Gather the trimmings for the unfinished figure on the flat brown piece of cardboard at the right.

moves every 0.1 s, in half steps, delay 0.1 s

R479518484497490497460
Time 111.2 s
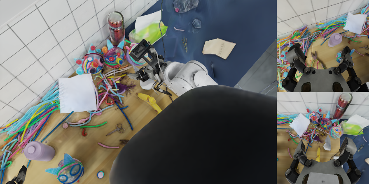C569 R499695352437557552564501577121e592693274 L389696254465559573590500543120e471686165

R460534469494482494460
R436558453492474489460
R423572443492470486460
R416582433489464480460
R415582432486464477460
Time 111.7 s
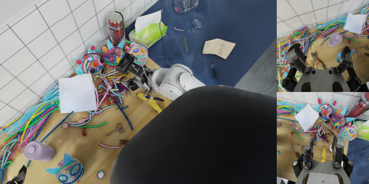C569 R486707342434566536548501588056e587693278 L389696254465559573590500543120e471686165

R416578433486462471471
R417576430487460466484
R418574432491462464494
R418574429494464465500
R424574423496466465500e399470533
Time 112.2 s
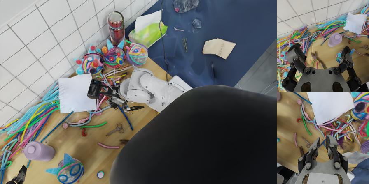C569 R466728324448585507517502599019e568691287 L389696254465559573590500543120e471686165

R427572421498468466500e395462523
R441566429502472470500
R453560437503476475500
R475546454503484480500
R491534467505488485500
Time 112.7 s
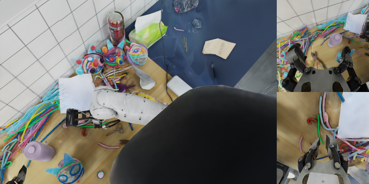C569 R451745307472596497493501600019e546684290 L389696254465559573590500543120e471686165

R497520486503494492500
R499506496
hold
hold
hold
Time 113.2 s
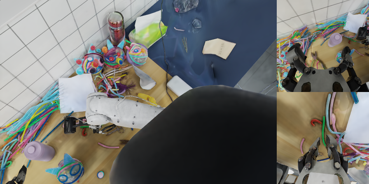C569 R451748304477597497489500599019e541682289 L389696254465559573590500543120e471686165

R497504500
R494508500
R494508497
R494508497
R493510498
R497508500
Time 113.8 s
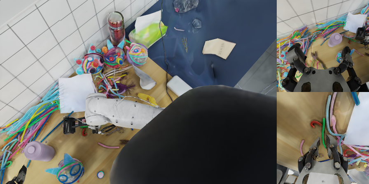C569 R449750304477597497489500599019e540681289 L389696254465559573590500543120e471686165

R499508499
R499512499
R499510499
R499508499e498494510
R497508500e498494510
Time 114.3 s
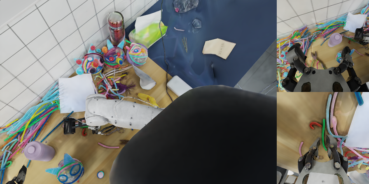C569 R449752303477597497489501599019e539680289 L389696254465559573590500543120e471686165

R501512504
R501512501
R503512500
R500500500
R500500500500500500500
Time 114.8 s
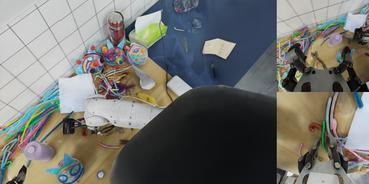C569 R448753304476597497489500599019e539680290 L389696254465559573590500543120e471686165

hold
hold
R501502499500500500481
R501502499500500500481
R500502500500500500491
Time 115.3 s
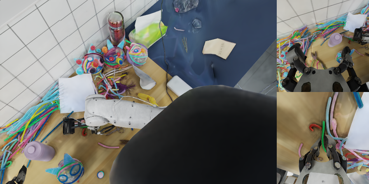C569 R448753304476597497489500599006e539680290 L389696254465559573590500543120e471686165

hold
hold
hold
R503490500
R503478500
R513460502
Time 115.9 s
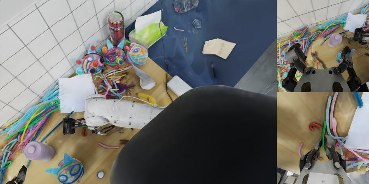C569 R448752304477597498489500599004e539680290 L389696254465559573590500543120e471686165

R523450503
R516468502
R503488500
hold
hold
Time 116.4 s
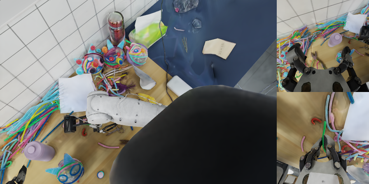C569 R451745304476597498489500599004e544682291 L389696254465559573590500543120e471686165

hold
R511480520500502506497
R522460543500502511497
R549452572501502513497
R569450586501504513497
R586458595501508513497e598502553
R591462592501508510497e601492556
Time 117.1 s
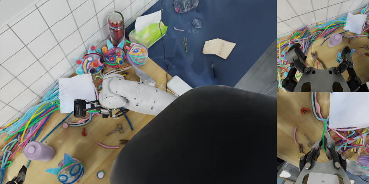C569 R462735318467594498491499600004e557684297 L389696254465559573590500543120e471686165

R601470591503510506497
R600472587503510506497
R606478581501510504497
R607480580500510503497e604464539
R610484577501512501497e605452537
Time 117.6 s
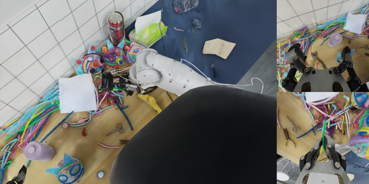C569 R487728339462592501499499600004e581681307 L389696254465559573590500543120e471686165

R617486582504514499497
R617490573501514499497
R616492572500514500497
R617496570501514499497e585444507
R619500569500516497497e578438506
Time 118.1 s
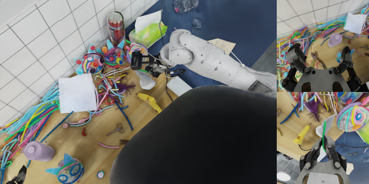C569 R514725358461592506511499599004e604670311 L389696254465559573590500543120e471686165

R624506569500516494497
R623508568500516494497
R625514566500518494497
R625516563500520494497
R625520561499520493497
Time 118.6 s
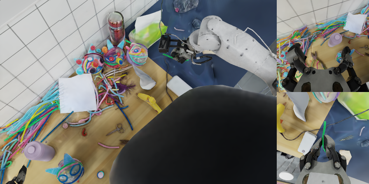C569 R543726375464593511525498597004e619658311 L389696254465559573590500543120e471686165

R625522561499520493497
R623526559499520493497
R622530558497520491497e501502499
R621536556497522491497e490512501
R618540556497524494497
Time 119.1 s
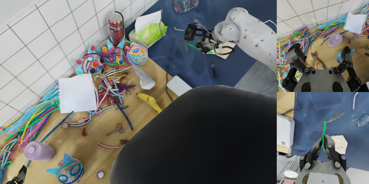C569 R574732389473595515540497591004e623653311 L389696254465559573590500543120e471686165

R614548552499524493497
R609556547499526493497
R581556533497522494497
R558552522497520494497
R525542512499514496497
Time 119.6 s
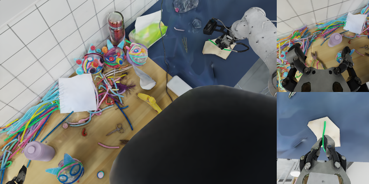C569 R600745400483597519557494582004e616658314 L389696254465559573590500543120e471686165

R510534504500510497497
R500518503
R499508499
hold
hold
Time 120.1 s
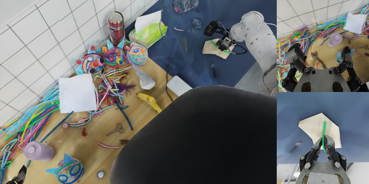C569 R602750401486597519562493578004e611660316 L389696254465559573590500543120e471686165

hold
hold
R499500501499500501514
R499500501499500501510
R500500500500502500508
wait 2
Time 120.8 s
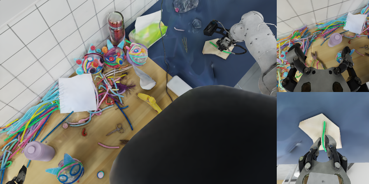C569 R602750401486597519562494578013e611660316 L389696254465559573590500543120e471686165

hold
R489474500499486501500
R476448498497472503500
R441430490499464504500
R413430478499462504500
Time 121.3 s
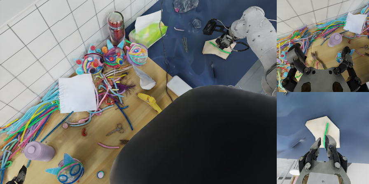C569 R598744401482597515552496585013e613658317 L389696254465559573590500543120e471686165

R392438465497460503515
R388446461499462501515e514476503
R381454457499464501510e507480507
R385462452499466499500
R379466452499468501500
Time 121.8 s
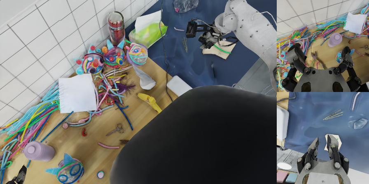C569 R572730392477597506522499597028e616654317 L389696254465559573590500543120e471686165

R377468449500468503500
R374472447500470503500
R374476444500470503500
R372480442500470503500e460504522
R375482442500470503500e454500525
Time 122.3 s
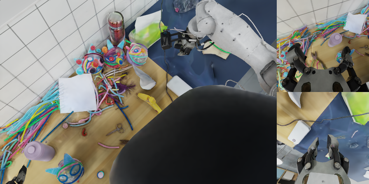C569 R543723379476597500496499600028e609657319 L389696254465559573590500543120e471686165

R380484441501470501500
R377486438501470501500
R377490435501472501500
R378494434503472503500e432504518
R380498430503472503500e432498518
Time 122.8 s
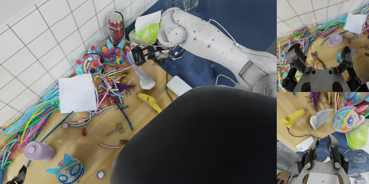C569 R513720364476597494471498596028e594661324 L389696254465559573590500543120e471686165

R385500430504472501500
R385504427503472503500
R390508426503474503500
R391514421503474503500e418496501
R393516417501474504500e419490500
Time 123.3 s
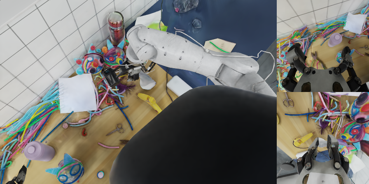C569 R485722347475596492450495586028e575663325 L389696254465559573590500543120e471686165

R401522420503476503500
R401526415503476503500
R406532408501476504500
R410536406500476506500e421498473
R418544404500476506500e427494470
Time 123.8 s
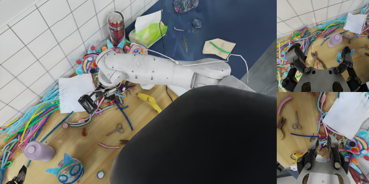C569 R460728326473596488433490573028e555664320 L389696254465559573590500543120e471686165

R423548408501476504500
R433556404497474506500
R438562401496474507500
R462558426494478506500
R477548444493480504500e459486475
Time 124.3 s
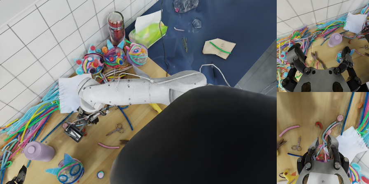C569 R442740303470593480419486557028e538664310 L389696254465559573590500543120e471686165

R492534477496486501500e473478492
R497520497500490500500
R500508503
hold
hold
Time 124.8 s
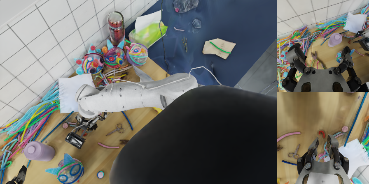C569 R440746299471592474414487550028e532661307 L389696254465559573590500543120e471686165

R499502496
R500502497
R500500497
hold
hold
hold
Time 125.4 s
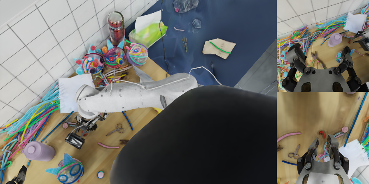C569 R440746298471592474414487549028e532661307 L389696254465559573590500543120e471686165

hold
R499504496
R496508493
R497510491
R499512493
R497512494e487488498
R497512494500498500500e486484497
R499510501
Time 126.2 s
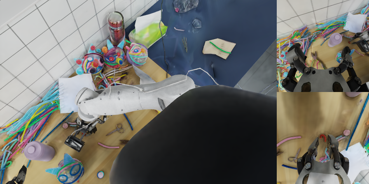C569 R439749296471592473414487550028e530661305 L389696254465559573590500543120e471686165

R499512501
R496512499
R499514499
R500512500
R501512501
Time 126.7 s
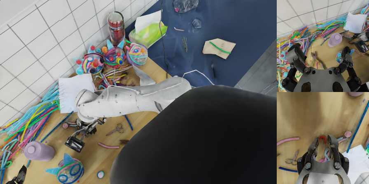C569 R439751296471592473414487549028e528660303 L389696254465559573590500543120e471686165

R501510501e490490496
R501512501e490490496
R500500500500500500500
R500500500
hold
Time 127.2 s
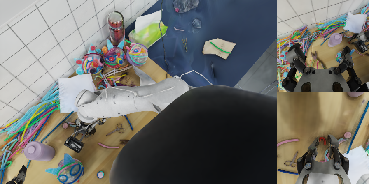C569 R438752295470591473414486549028e526659303 L389696254465559573590500543120e471686165

hold
R500500500500498500472
R500500500500498500472
R501502501501500499479
R500500500501500499479
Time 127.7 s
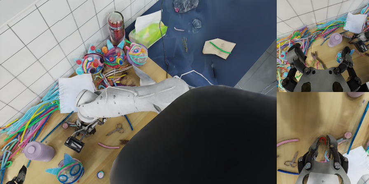C569 R438752295470591472414487549021e527659303 L389696254465559573590500543120e471686165

R500500500500500500479
R503490503
R504480504
R510460516
R517446523
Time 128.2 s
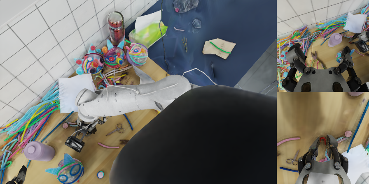C569 R439750296471592473414487549021e528659305 L389696254465559573590500543120e471686165

R512462519
R501484504
R497496497
R499496499
hold
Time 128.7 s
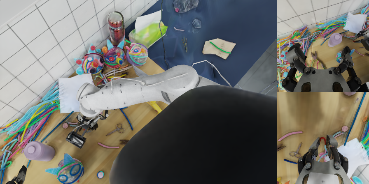C569 R442745298470591473414487549021e533657312 L389696254465559573590500543120e471686165

hold
hold
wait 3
R517482520500506500490
R535462539500514497490
R559450568501520499490
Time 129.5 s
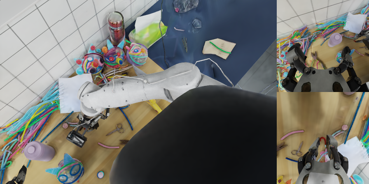C569 R444742301470592473415488552021e537656315 L389696254465559573590500543120e471686165

R578444578500522500490
R593452588500526500490
R596458588500526500490
R603466584500526500490
R604470583500526500490
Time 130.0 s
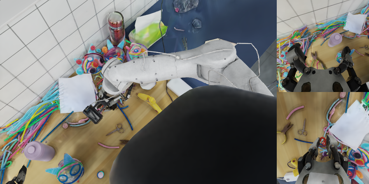C569 R465731320466592480429488569021e562651329 L389696254465559573590500543120e471686165

R609476579500526500490
R610480580500528500490
R614486579501530499490
R616490574501530499490
R617494570499530499490
